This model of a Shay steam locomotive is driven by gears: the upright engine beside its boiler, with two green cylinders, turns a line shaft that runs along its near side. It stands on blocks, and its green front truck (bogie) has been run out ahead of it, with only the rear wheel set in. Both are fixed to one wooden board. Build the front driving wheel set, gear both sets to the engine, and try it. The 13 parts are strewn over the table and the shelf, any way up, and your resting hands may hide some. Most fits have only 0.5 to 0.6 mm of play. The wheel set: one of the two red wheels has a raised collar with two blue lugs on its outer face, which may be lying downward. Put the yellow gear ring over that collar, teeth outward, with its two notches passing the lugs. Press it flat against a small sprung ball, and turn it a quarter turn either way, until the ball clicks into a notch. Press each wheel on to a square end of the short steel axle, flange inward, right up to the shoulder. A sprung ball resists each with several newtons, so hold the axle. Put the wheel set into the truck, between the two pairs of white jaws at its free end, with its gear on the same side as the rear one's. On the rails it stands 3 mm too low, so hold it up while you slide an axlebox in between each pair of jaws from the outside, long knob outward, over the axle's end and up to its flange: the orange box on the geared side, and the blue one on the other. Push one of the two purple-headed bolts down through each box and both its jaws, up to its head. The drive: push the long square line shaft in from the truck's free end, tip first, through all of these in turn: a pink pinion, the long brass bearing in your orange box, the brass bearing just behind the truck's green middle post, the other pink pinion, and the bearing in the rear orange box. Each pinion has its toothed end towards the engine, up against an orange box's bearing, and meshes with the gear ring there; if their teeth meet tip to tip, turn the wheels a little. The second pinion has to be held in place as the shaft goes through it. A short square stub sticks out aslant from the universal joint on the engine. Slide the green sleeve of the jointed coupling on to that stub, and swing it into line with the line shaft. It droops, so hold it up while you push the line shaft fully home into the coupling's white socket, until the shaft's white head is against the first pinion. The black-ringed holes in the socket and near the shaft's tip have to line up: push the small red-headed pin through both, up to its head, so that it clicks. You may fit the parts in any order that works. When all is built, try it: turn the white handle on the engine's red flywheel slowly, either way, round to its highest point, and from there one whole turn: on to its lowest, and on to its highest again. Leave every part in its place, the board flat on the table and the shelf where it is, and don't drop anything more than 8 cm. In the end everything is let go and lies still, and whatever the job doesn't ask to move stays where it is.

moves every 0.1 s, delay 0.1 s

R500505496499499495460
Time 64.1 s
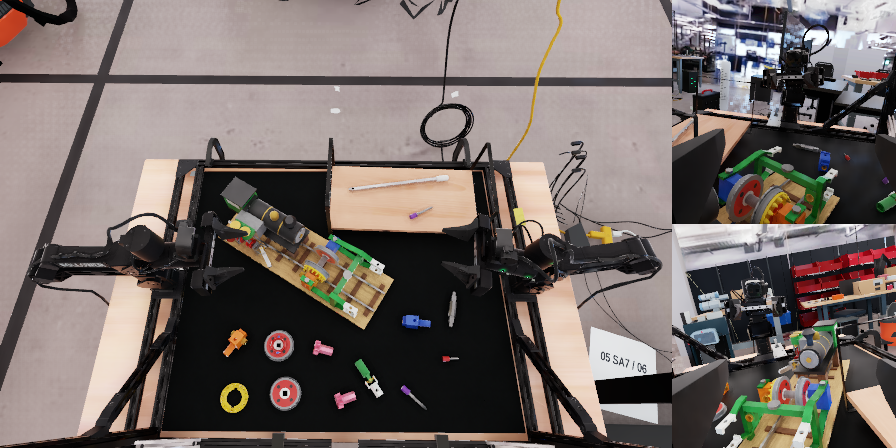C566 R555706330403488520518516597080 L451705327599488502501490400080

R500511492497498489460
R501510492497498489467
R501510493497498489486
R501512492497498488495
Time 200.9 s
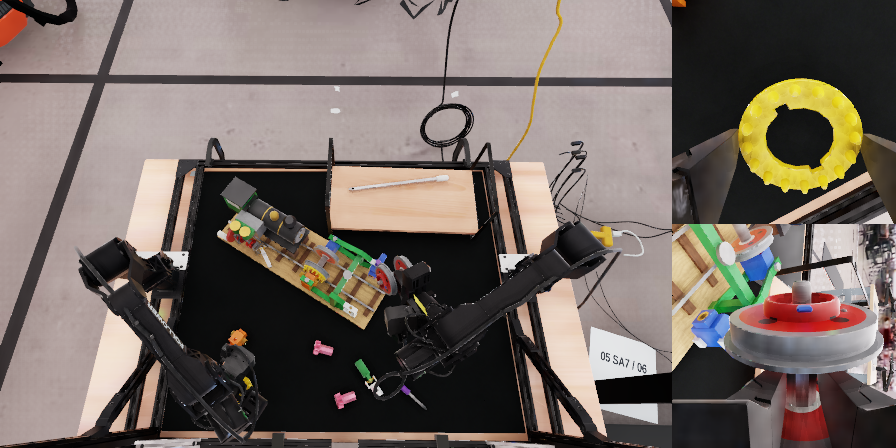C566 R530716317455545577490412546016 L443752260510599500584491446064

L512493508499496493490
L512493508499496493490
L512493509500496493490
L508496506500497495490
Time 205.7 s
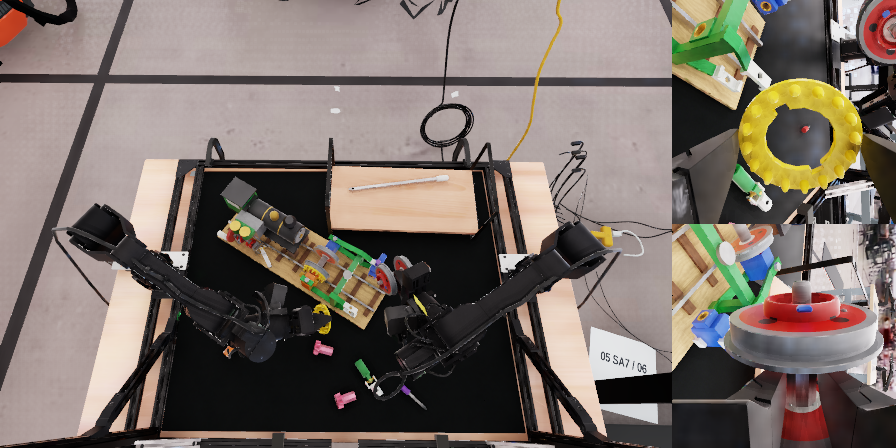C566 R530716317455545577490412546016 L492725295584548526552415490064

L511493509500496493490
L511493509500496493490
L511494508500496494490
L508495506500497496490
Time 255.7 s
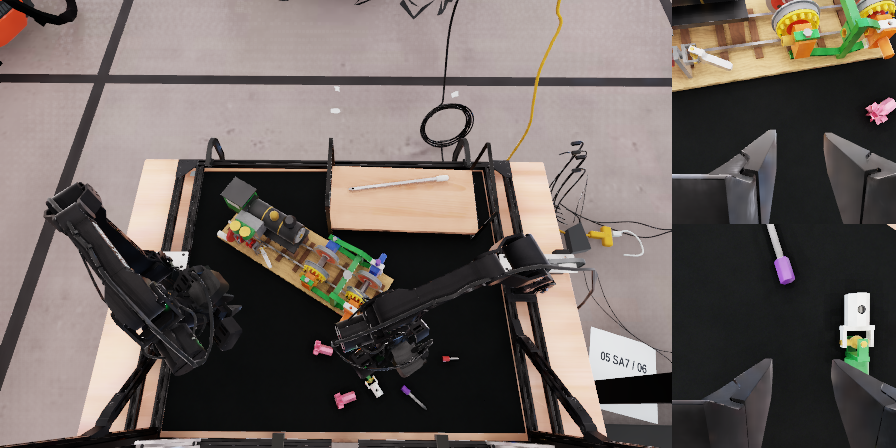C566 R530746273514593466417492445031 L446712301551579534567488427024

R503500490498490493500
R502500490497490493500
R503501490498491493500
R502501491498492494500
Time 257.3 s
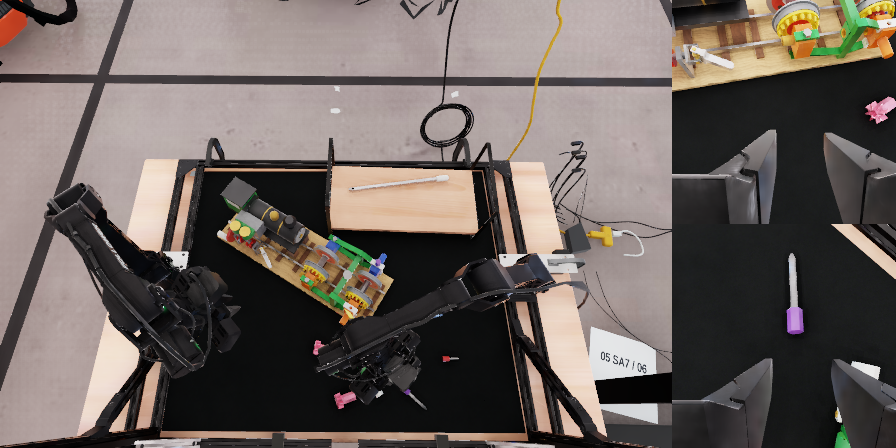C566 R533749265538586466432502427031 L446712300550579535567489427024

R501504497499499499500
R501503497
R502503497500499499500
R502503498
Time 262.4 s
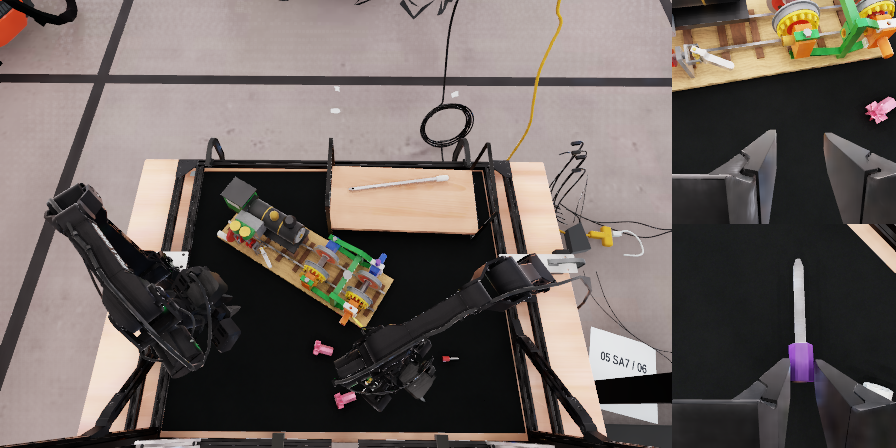C566 R537750264530592474433501425012 L446712300550579535567489427024

R491492510507501508490
R492494510506500507490
R493494510506500507490
R492493511507501508490
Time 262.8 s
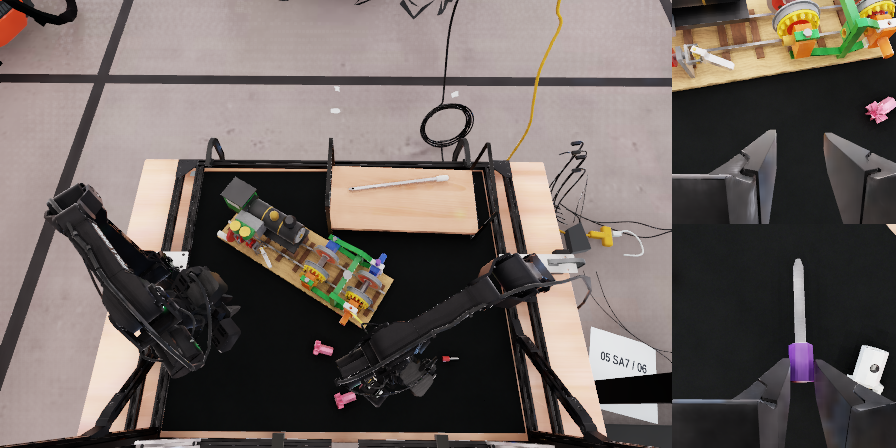C566 R533747268520597483433501426012 L446712300550579535567489427024

R491492511508501508490
R492493510507501507490
R492493509506501507490
R492493510507501507490
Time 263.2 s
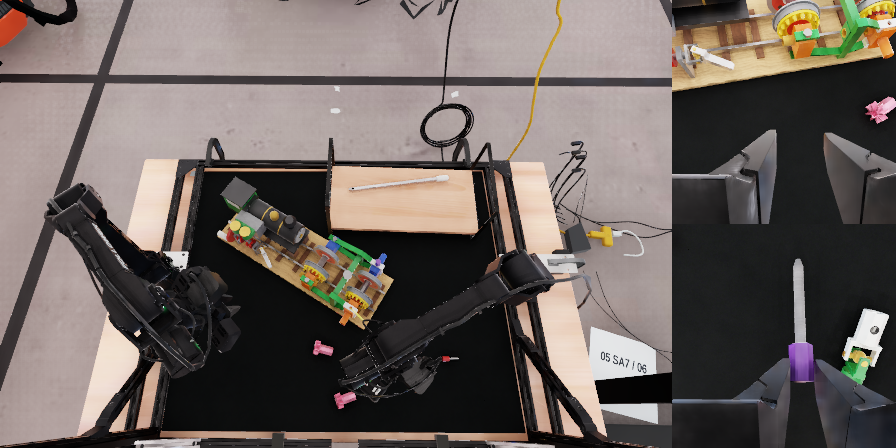C566 R530745272511599492432501426012 L446712300550579535567489427024

R492493511508501508490
R493493510507501507490
R493493511506501507490
R492493511507501507490
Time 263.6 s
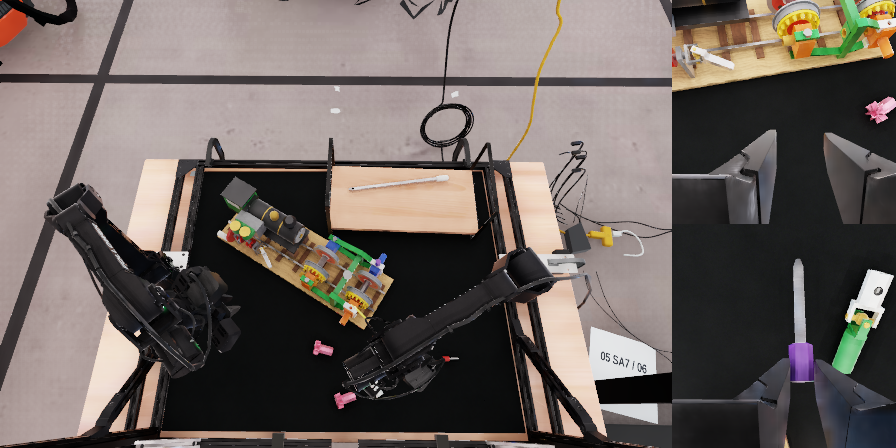C566 R527741276500600502432501427012 L446712300550579535567489427024

R492492511507501507490
R492493511507501507490
R492493511507501507490
R492492511507501507490
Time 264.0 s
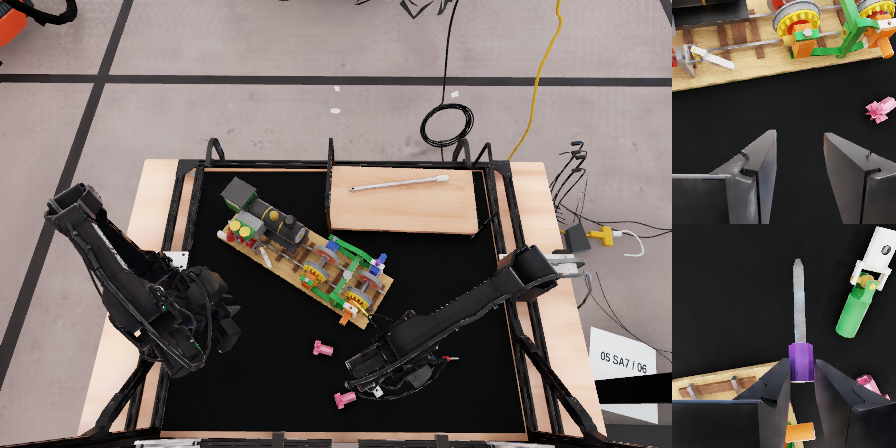C566 R524739281490599512431502428012 L446712300550579535567489427024

R492492511507501508490
R493493510507501507490
R493493510507501507490
R493492511507501507490
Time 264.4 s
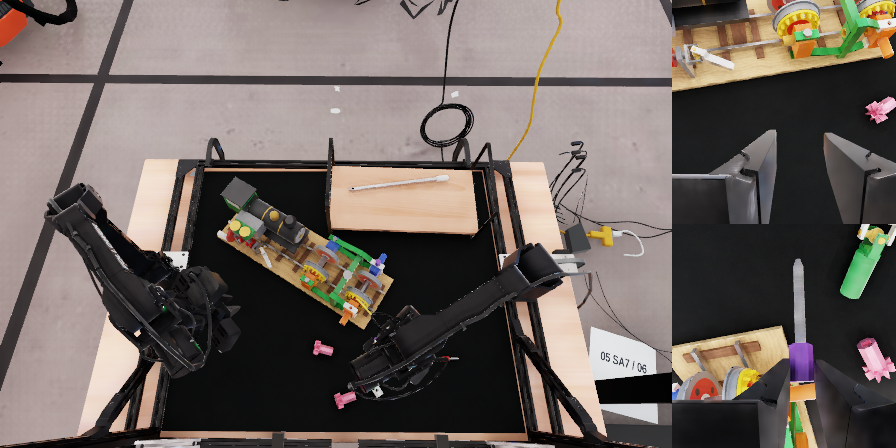C566 R521736285480596522430502429012 L446712300550579535567489427024

R493491511507501507490
R493493510507501507490
R493493510507501507490
R492493511507501507490
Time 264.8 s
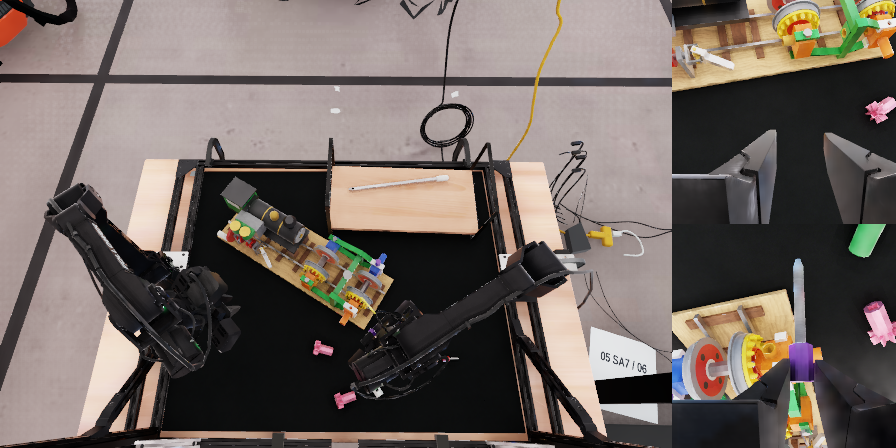C566 R518733289472591530429502429012 L446712300550579535567489427024

R492492511507501507490
R493492510507500507490
R493493510507500507490
R493493511507501508490
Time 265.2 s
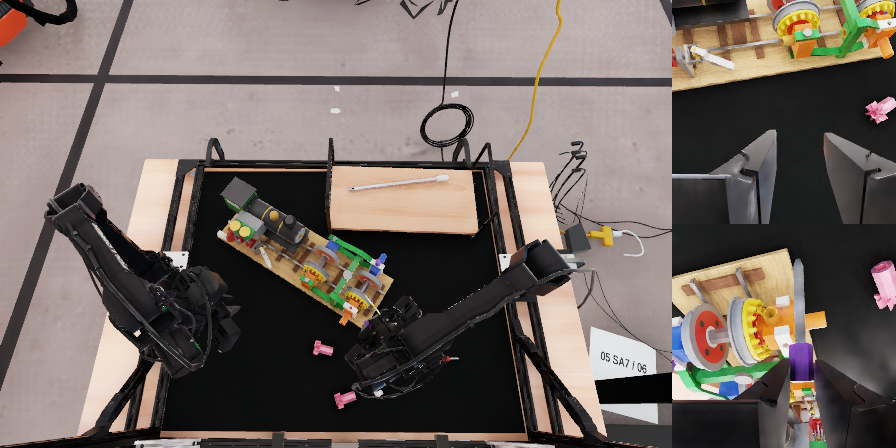C566 R514730293463584540429502430012 L446712300550579535567489427024

R492491512507501508490
R493492510507501507490
R493493510507501506490
R493493511507501507490
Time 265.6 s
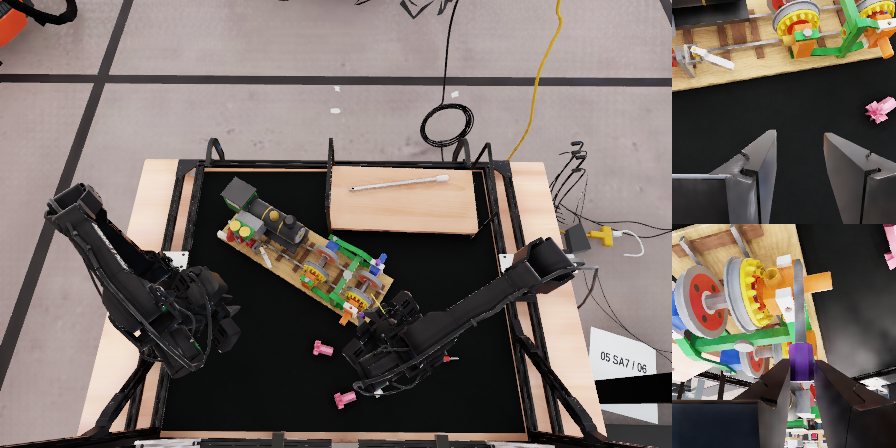C566 R512727297456576547428501431012 L446712300550579535567489427024

R492492511507501508490
R493493510507500507490
R496496507505500504490
R497499505503500503490
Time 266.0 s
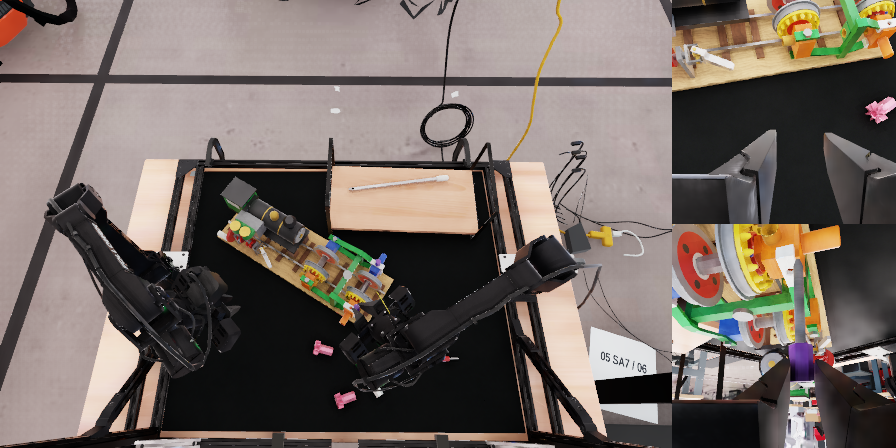C566 R509724301449567554427501431012 L446712300550579535567489427024

R497500504503500503490
R497499504503501503490
R497500505503501503490
R497500505502501503490
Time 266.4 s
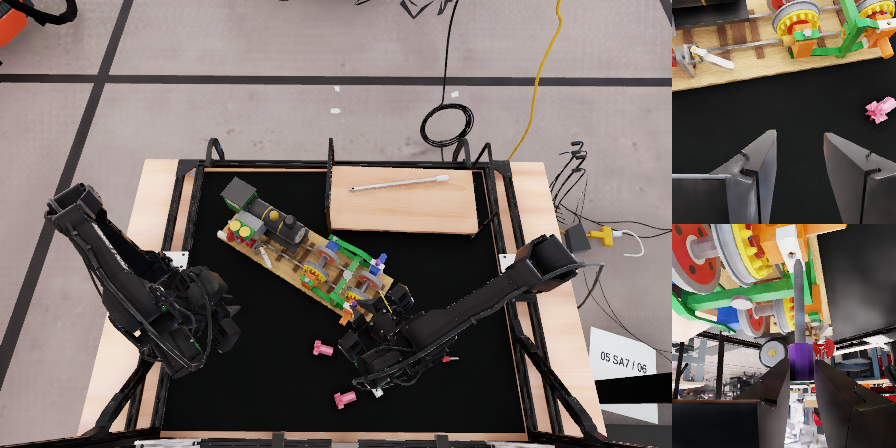C566 R508724302447563557427500431012 L446712300550579535567489427024

R497500504503500502490
R497499504503500503490
R497500505503500503490
R497500504502500503490
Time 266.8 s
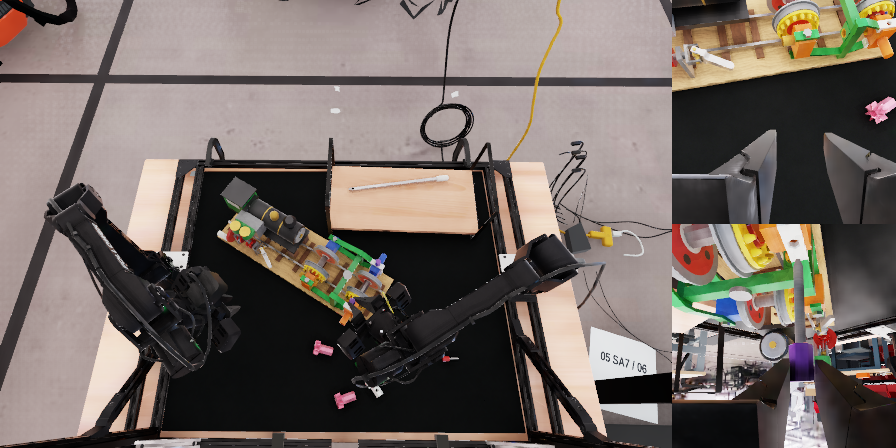C566 R506724304445558559427500432012 L446712300550579535567489427024

R499499503
hold
hold
hold
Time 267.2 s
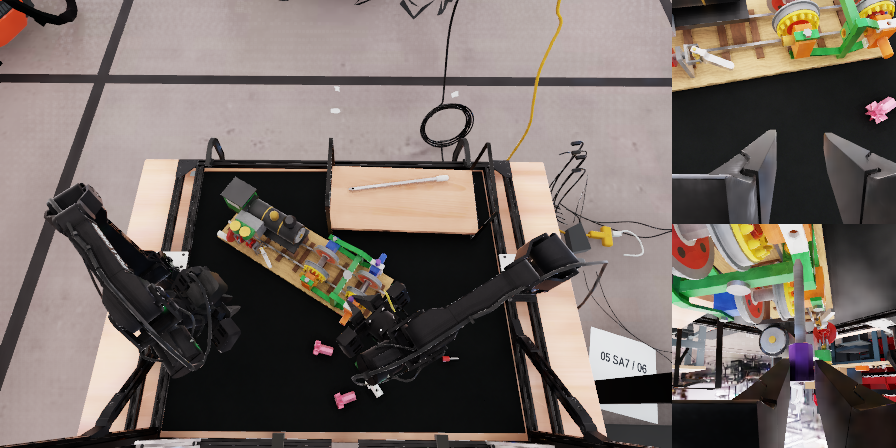C566 R506723305443556560427499432012 L446712300550579535567489427024

hold
R500503500
R500506500
R501508501
R501507501500500499490
R500505500
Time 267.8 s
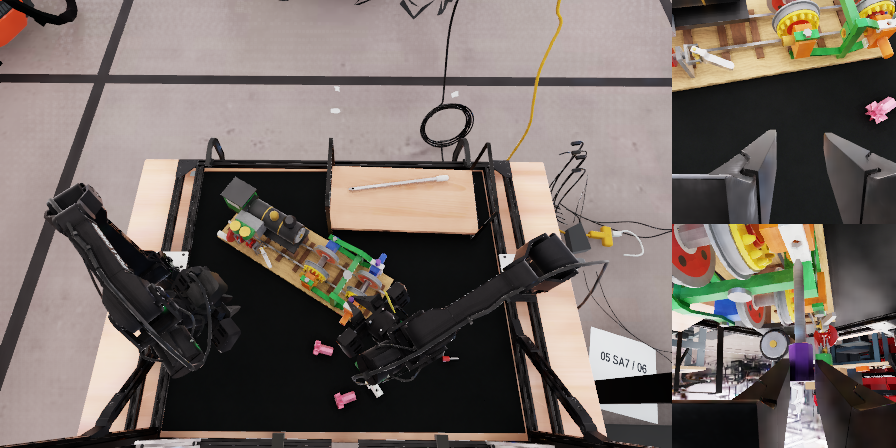C566 R506726305443556560427500432012 L446712300550579535567489427024

R499503500
R500504499
R500505499
R500505499
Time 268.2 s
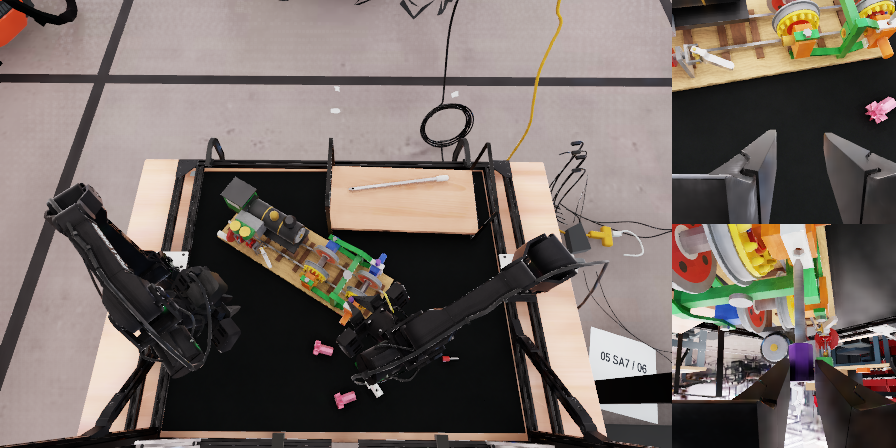C566 R506727305444556560427500432012 L446712300550579535567489427024

R500506500
R500505500
R500506499
R500506500
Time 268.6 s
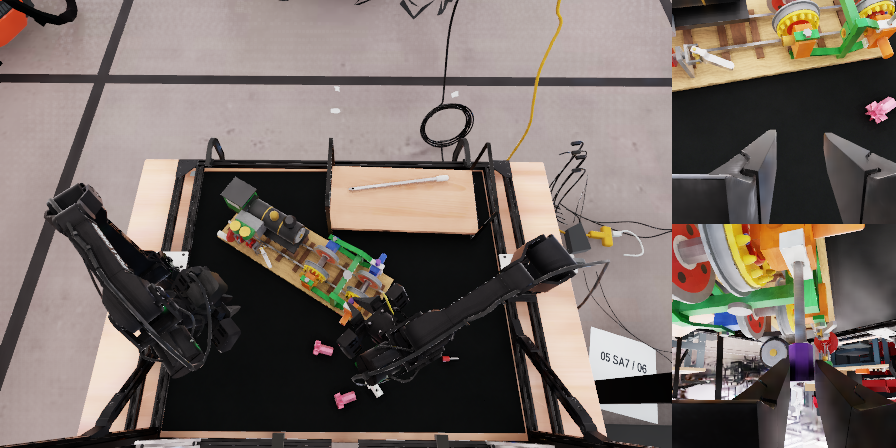C566 R506729305444557560427500432012 L446712300550579535567489427024

R500506500
R500506500
R500505500
R500503501
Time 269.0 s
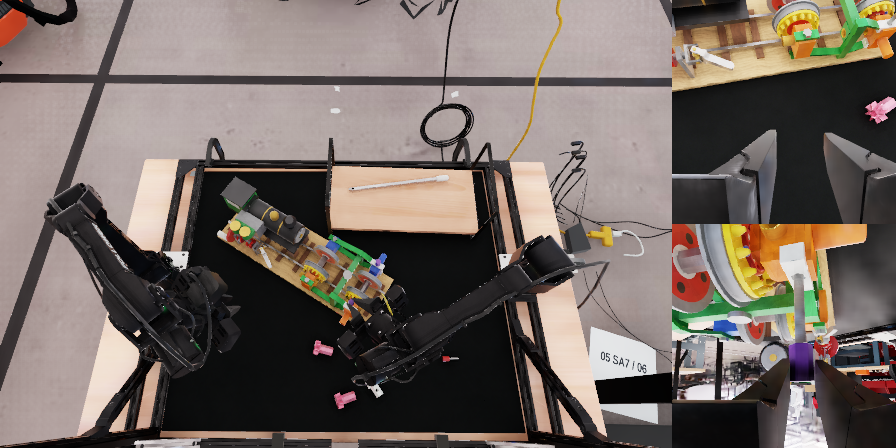C566 R506731305444557560427501431012 L446712300550579535567489427024

R500502500
hold
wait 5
R500503500499500500505
R499506500
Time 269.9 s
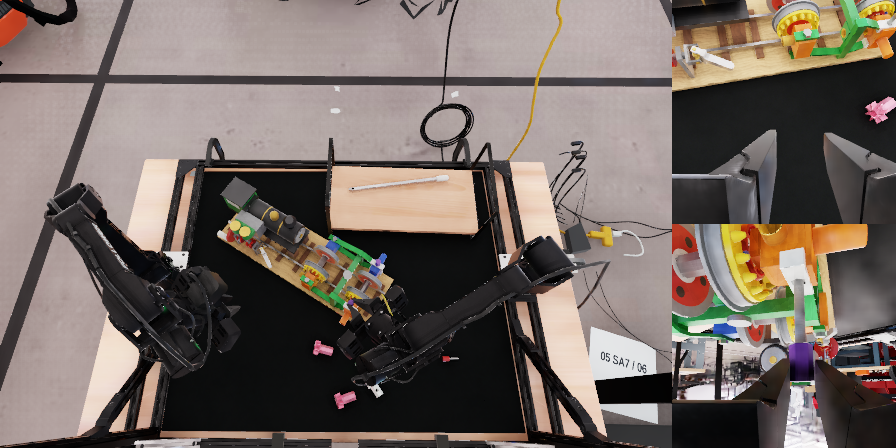C566 R506731305444557560427501431012 L446712300550579535567489427024

R500509500
R500509501
R500506500
R500505500
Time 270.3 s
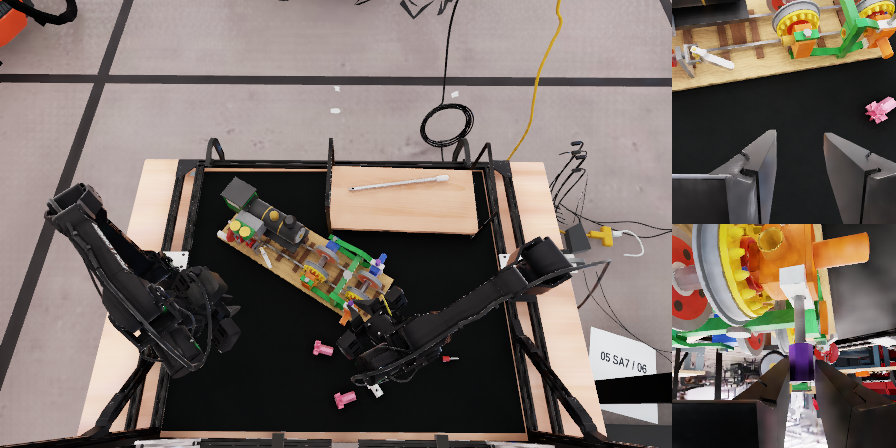C566 R506734305444557560427500431012 L446712300550579535567489427024

R500507500
R500506500
R500505500
R500505500
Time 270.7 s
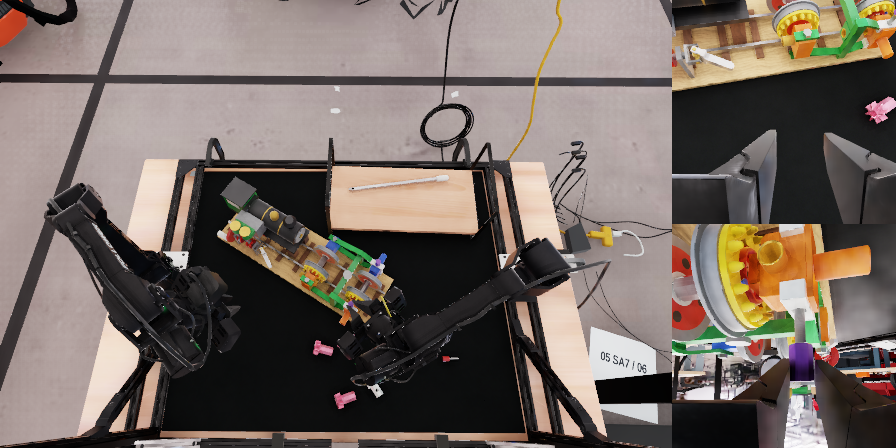C566 R506736305444557560427500431012 L446712300550579535567489427024

R500505500
R500504500
R500504500
R500505500
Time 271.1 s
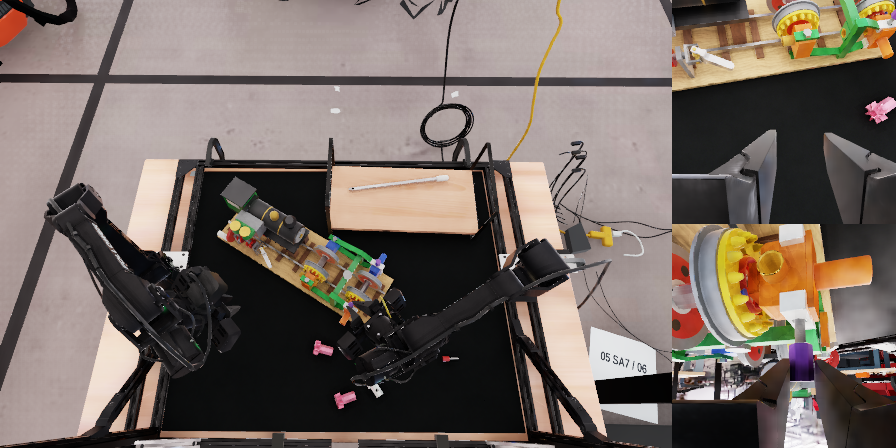C566 R506738305444557560427500431012 L446712300550579535567489427024

R500506500
R500505500
R500504501
R500504500
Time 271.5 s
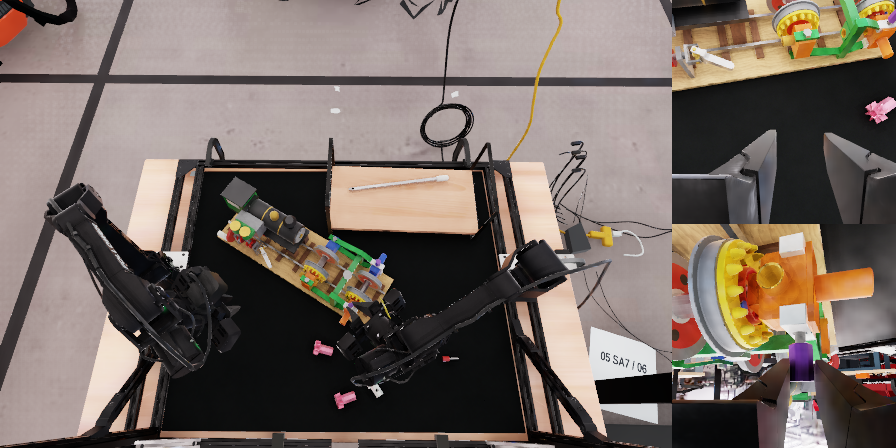C566 R506739305444557560427500431012 L446712300550579535567489427024

R500505500
R500504499
R500503500
R500502500
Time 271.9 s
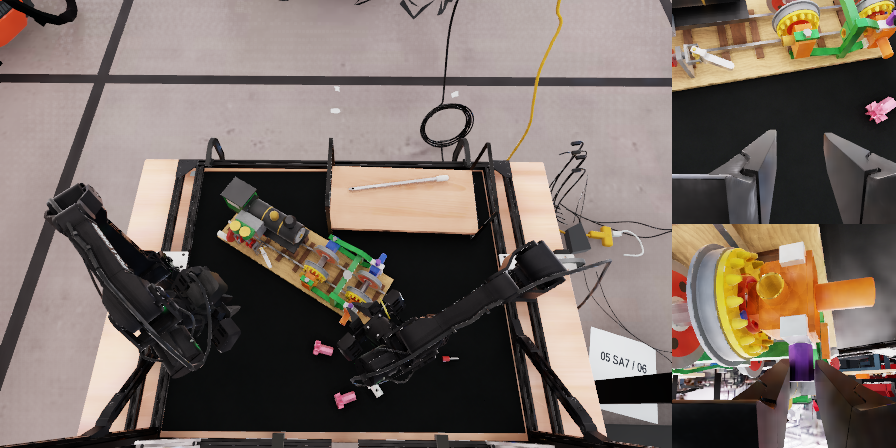C566 R506741305444557560427500431013 L446712300550579535567489427024

R501502500
hold
hold
R500500501
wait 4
R500500500500500500514
R499500500500500500509
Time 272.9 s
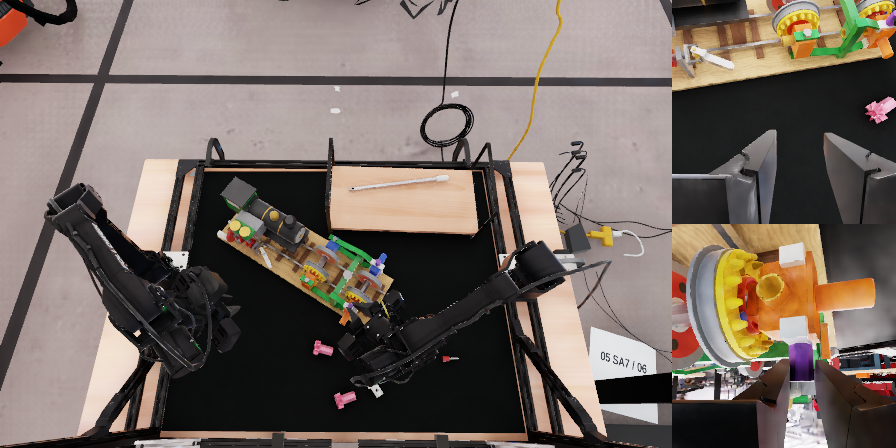C566 R506741305444557560427500432015 L446712300550579535567489427024

R499500500500500500505
hold
hold
hold
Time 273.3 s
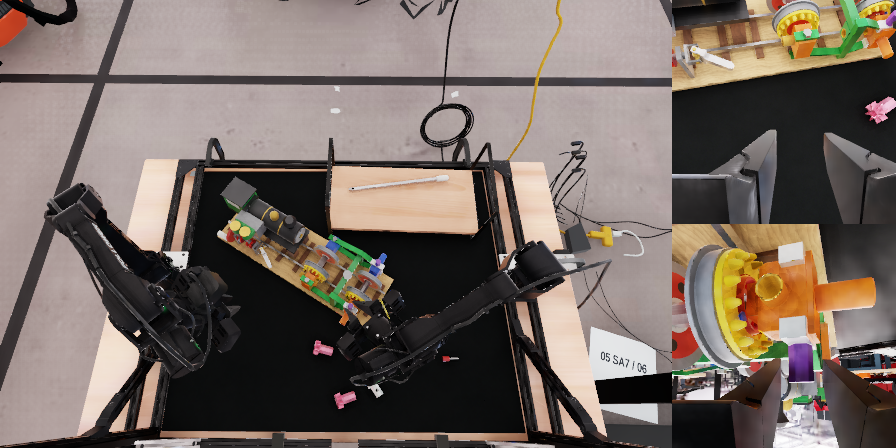C566 R506741305444557560427500432021 L446712300550579535567489427024

R501498498 L505503499499502502515
R503497496 L510506496499505503515
R504496496 L513507496500507504509
R505496496 L512507495500507504500
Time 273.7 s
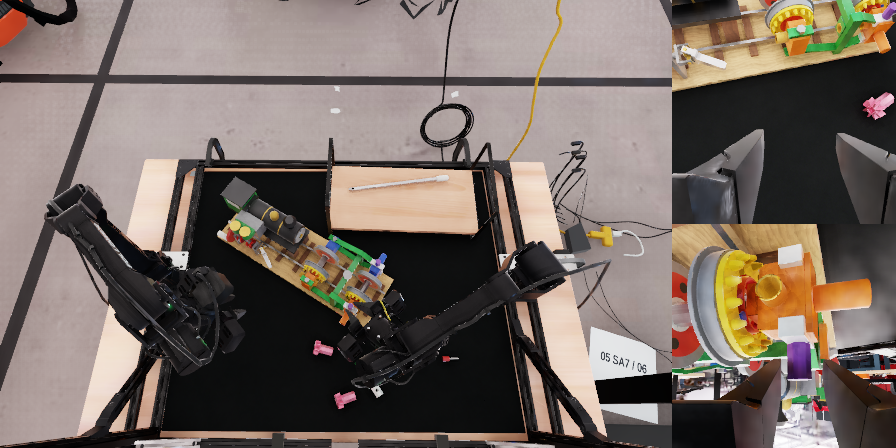C566 R507740304444557560427500431021 L449714300550581532565490424037

R504495496 L512506496500506504500
R504496496 L512506495500506503500
R504496497 L513506495500506503500
R504495497 L513508495500506504500
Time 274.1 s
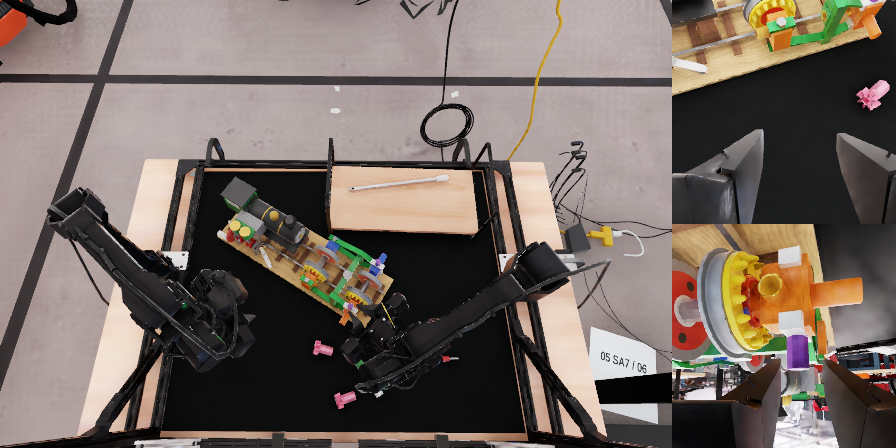C566 R508739303444557560427500431021 L453716298548583528558493419038

R504495498 L513507496500506504500
R504496498 L512507495499507504500
R503497498 L509505497499505503500
R503497502499501501506 L509505497500505503500
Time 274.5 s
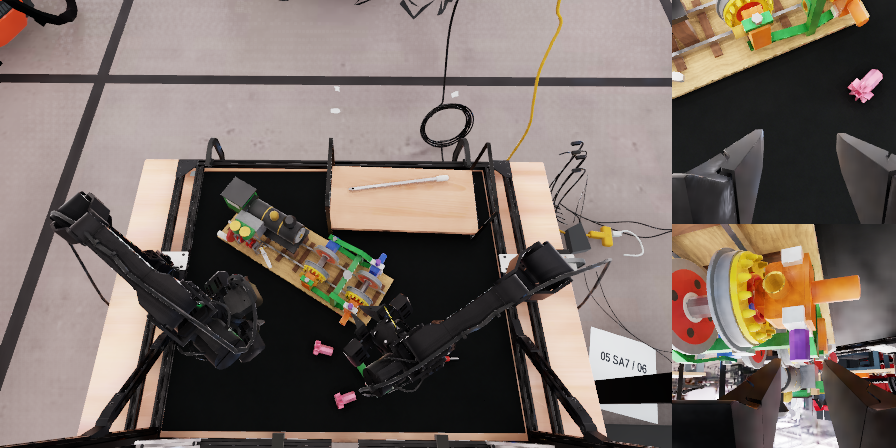C566 R510737301444557560427500431021 L458719296545586523551496414038

R503497503498501501506 L511505496500505503500
R504499505 L513507495500506504500
R504499505499500501500 L513507495500507504500
R504498505499500501500 L513507496500506504500
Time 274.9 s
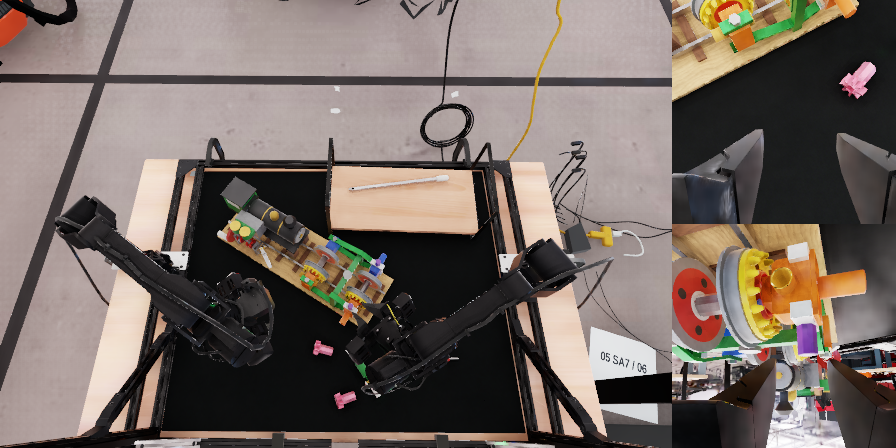C566 R511736303444558559426498432027 L463722294542589519544499410038

R503499504 L509505496499504503500
R503500505499501500500 L509505496500505502500
R503499506498501501500 L511505496500506503500
R503500506 L513507496500507504500
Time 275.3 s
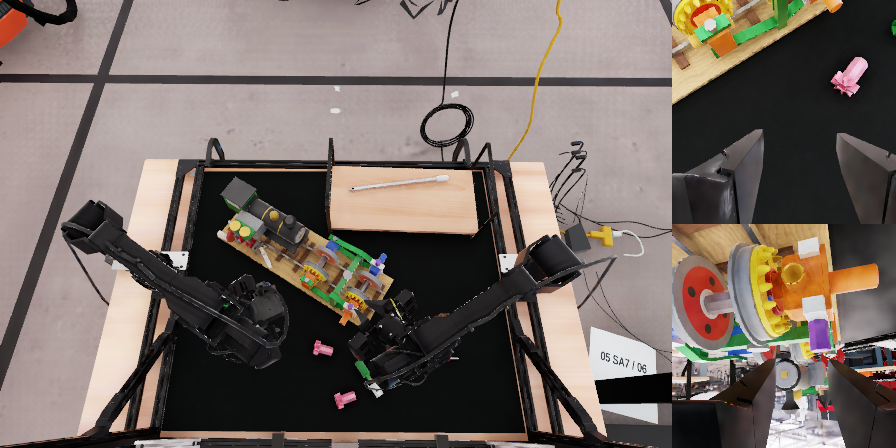C566 R512736305444558559426496433027 L467724293540590516537500407038

R503500506498500501500 L512507496500506504500
R503499506 L513507495500506504500
R502499505 L509504496500505503500
R502500504499501500500 L509505497499505503500
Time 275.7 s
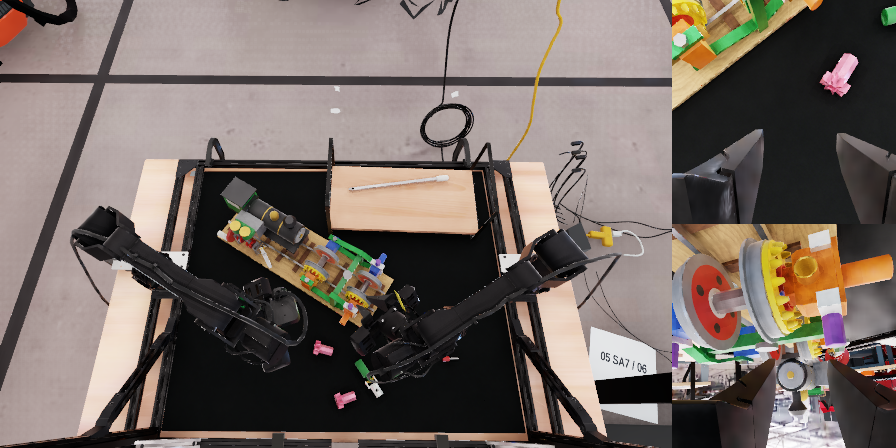C566 R513735307443559557426493433027 L472727291536593512530501404038

R503500504 L511506496499506503500
R504499506498501501500 L512507496500506503500
R503499506 L513506495500506503500
R503499506498500501500 L513506495500506504500
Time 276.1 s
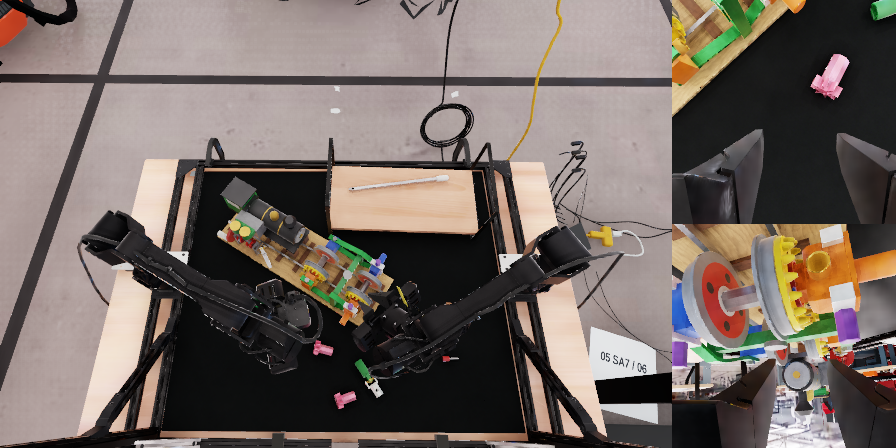C566 R514735308443559557425492434027 L476729290533594509523502403038

R502499504 L509505497500505503500
R503500505499501501500 L509505496500505503500
R503499505 L511506496500505503500
R503499506498501501500 L512507496500506504500
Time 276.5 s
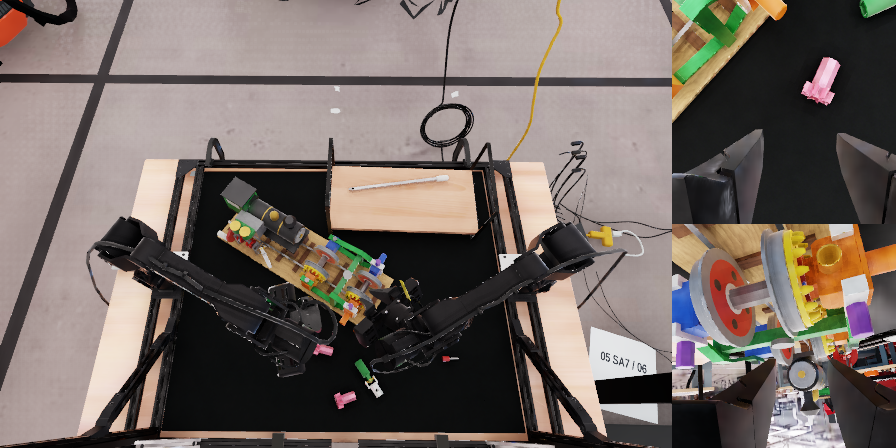C566 R515735310443560556425490435027 L480731288529595507516502401038

R503499507 L512507496500507504500
R503500506498500500500 L513507496500507504500
R502500504 L509504497499505503500
R502500504499500501500 L509504497499504503500
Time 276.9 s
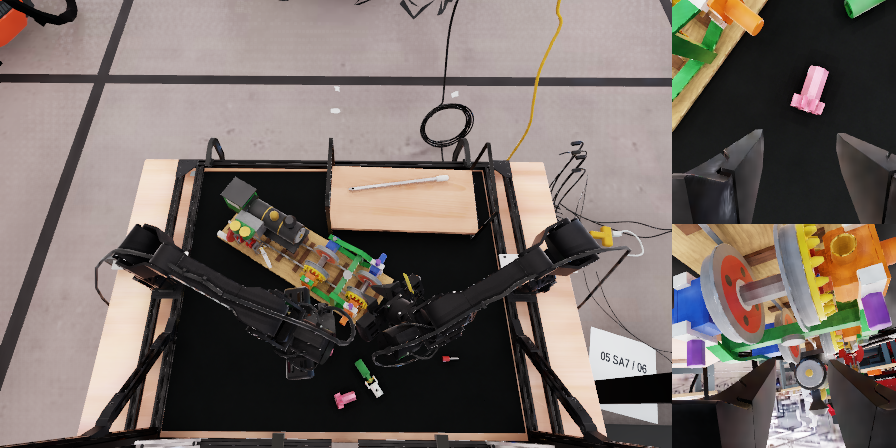C566 R516735312443561555425487435027 L485734286524597503505502400038

R503500505499501501500 L511506496500505503500
R503499506 L512507495500507504500
R503499506498501501500 L512506496500507504500
R504500506 L512506496500506504500
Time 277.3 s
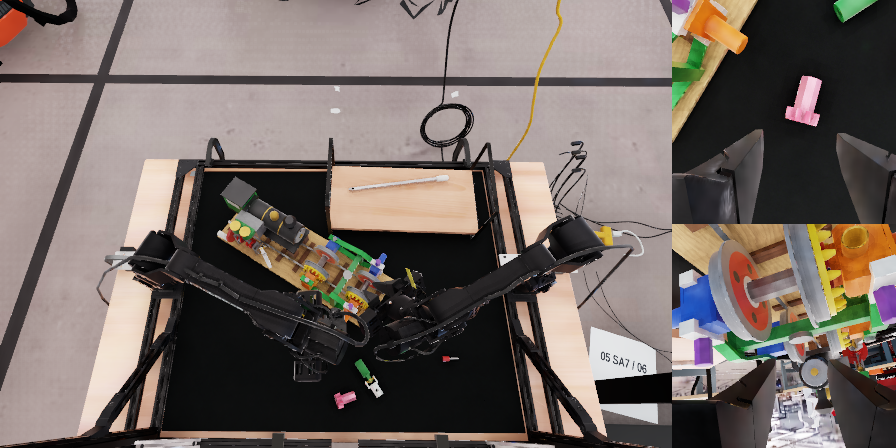C566 R517734315443561555424485437027 L489736285519598501498502400038

R502499504 L509505497500504503500
R502500504499500500500 L509506497500505502500
R503500506498500500500 L510507496500505503500
R504499507498501501500 L512508495500506504500
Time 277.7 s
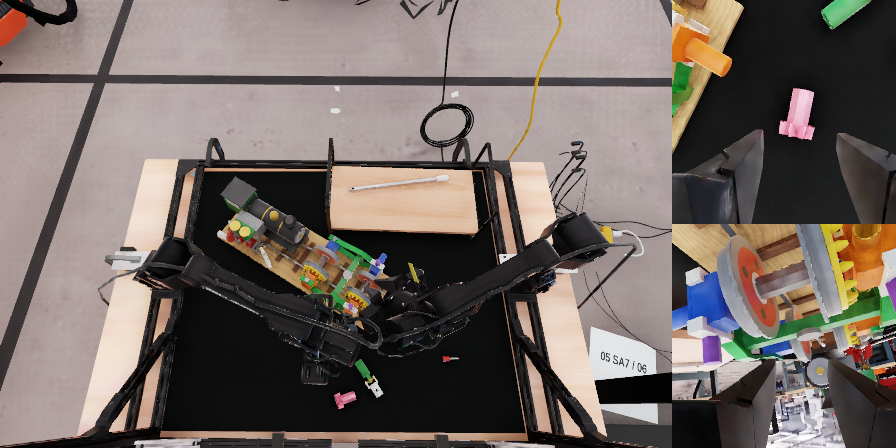C566 R518734316442562554424484437027 L493738283516599500492502400038

R504499507498501501500 L512507496500506504500
R504500507498501501500 L512508496499507504500
R503500505 L510505496499505503500
R504499508498501501500 L507508497500504502500
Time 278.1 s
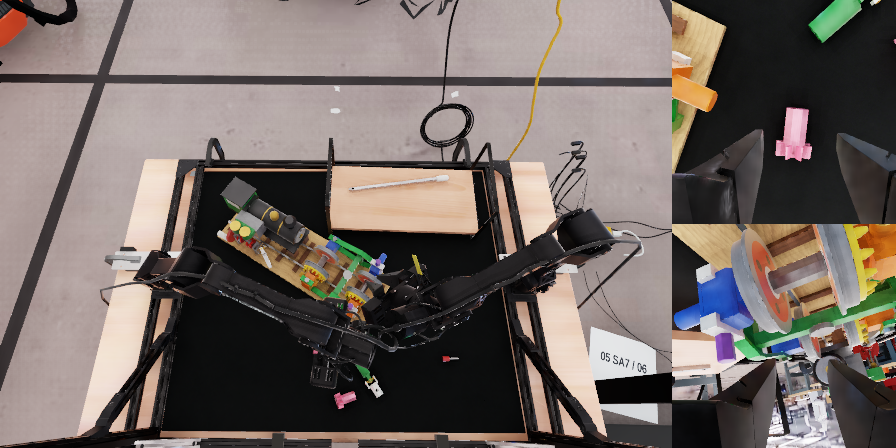C566 R519734319442562553423480439027 L498742282510599498483500402038

R506499512497501501500 L506509498500503501500
R507499514496502502500 L505512498500503501500
R508499513496501501500 L506510498500503501500
R507498513496501502500 L506511498500502502500
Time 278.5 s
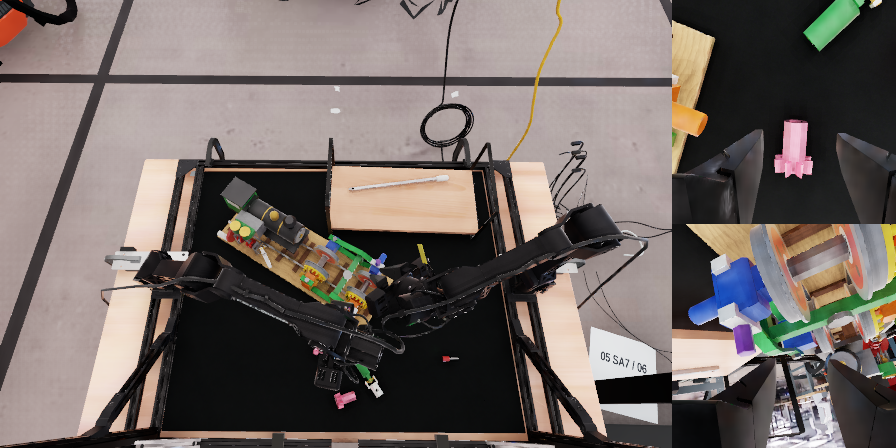C566 R521733323442564551423477441027 L500745281509600498479500402038

R507499513497501501500 L505510498500502502500
R507500513497502501500 L503506499
R507499513496502501500 L501502499
R507499514496502502500
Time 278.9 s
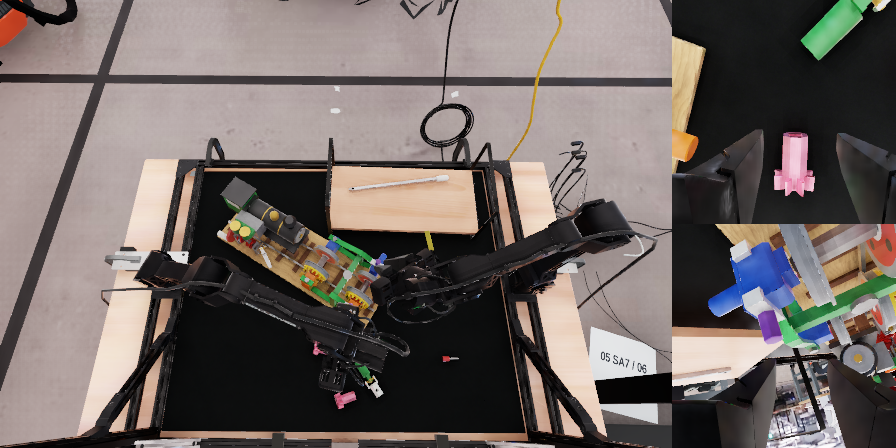C566 R524733329442565549422471445027 L501748280507600498477500403038

R506498513496501502500
R507499513496501501500
R507499513496501501500
R507499513496502502500
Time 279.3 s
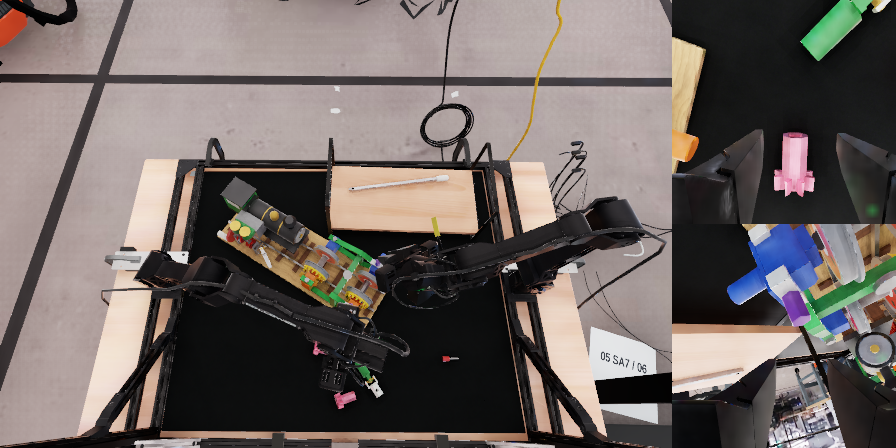C566 R527732334441567546422467448027 L501748280507600498477500403038

R506499512497502502500
R507500512497501501500
R507500513497501501500
R507499513496501501500
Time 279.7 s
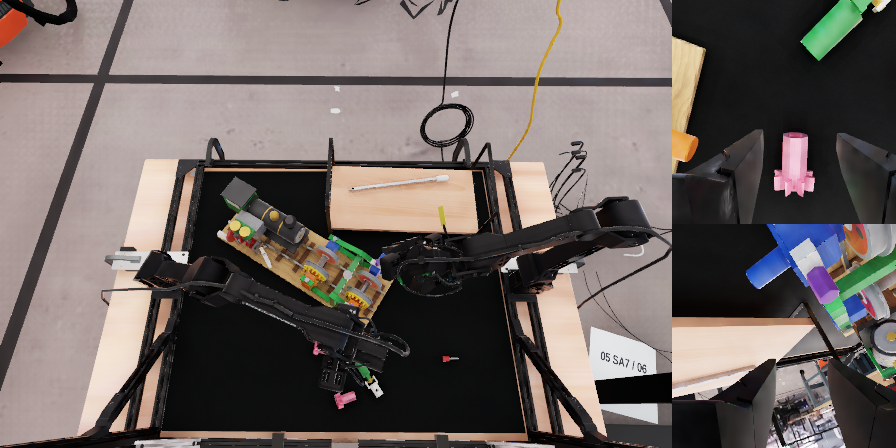C566 R530732339441567544421462451027 L501748280507600498477500403038

R507499514496502501500
R507499513496502501500
R507499513496502501500
R507499514496501501500
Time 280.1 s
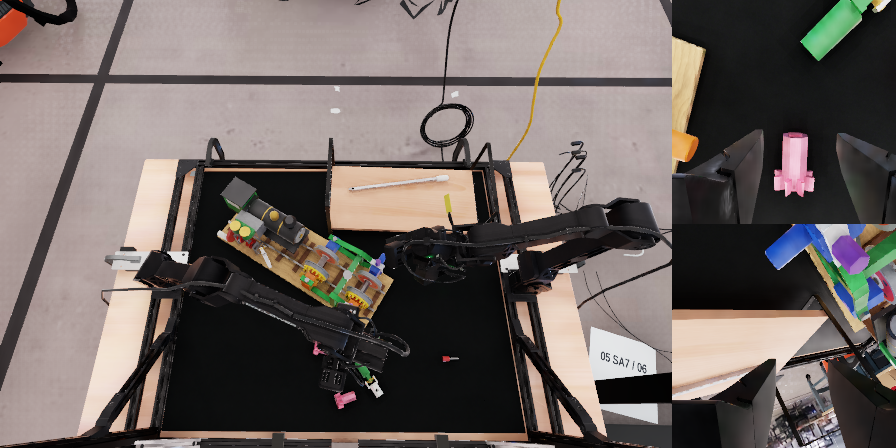C566 R532731344440568542421458455027 L501748280507600498477500403038

R507499512496501501500
R507500512496501501500
R507500512497502502500
R507500513497502501500
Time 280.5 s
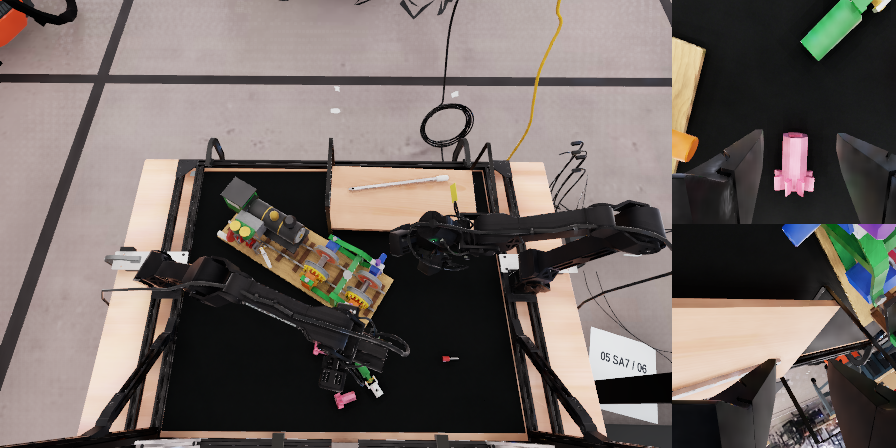C566 R535731349440570539421454460027 L501748280507600498477500403038

R507500513496502501500
R507499514496502501500
R507499513496501501500
R507499513496501501500
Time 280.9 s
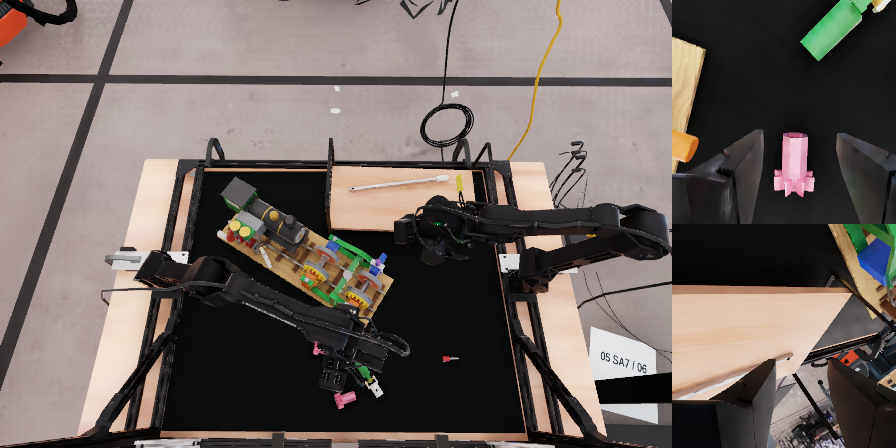C566 R537730355440571537421451465027 L501748280507600498477500403038

R507501512496502501500
R506500511496502501500
R505499510497502501500
R505500509497501501500
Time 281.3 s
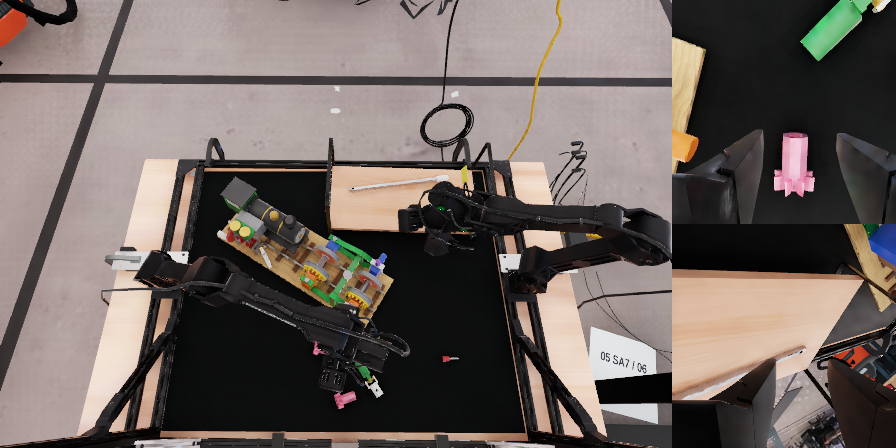C566 R540730359440572535420448469027 L501748280507600498477500403038

R504500508
R504500507498501500500
R504500506
R504499506498501501500
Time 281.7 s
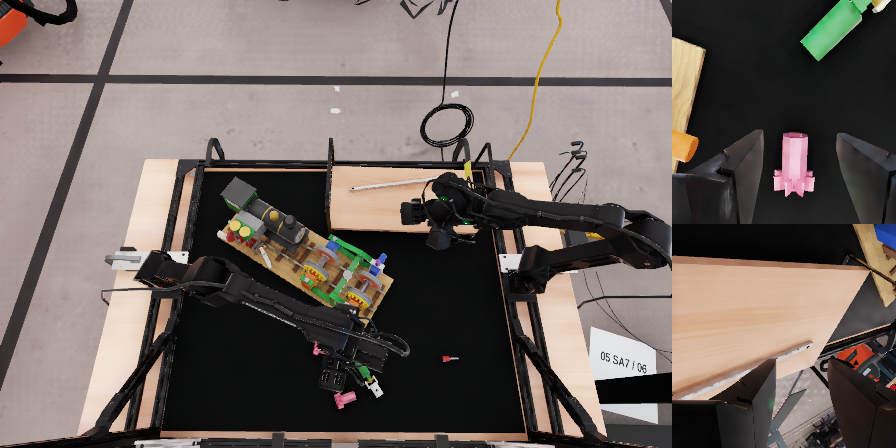C566 R541730362440572534420447472027 L501748280507600498477500403038

R503500505
R502500505498501500500
R503501504
R502500504499501500500
